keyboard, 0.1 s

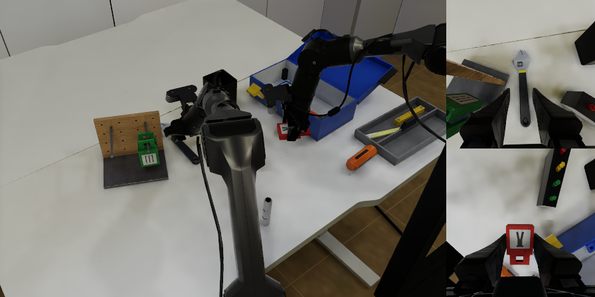R 167 706 826, -14 99 4, -8 -5 100, 45. L -106 746 854, -39 82 41, 83 12 55, 40. Camera 803, 0 68 73, 100 0 0

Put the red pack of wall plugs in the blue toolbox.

R> d10 r3 w23 i1 e6 x45 L> x1
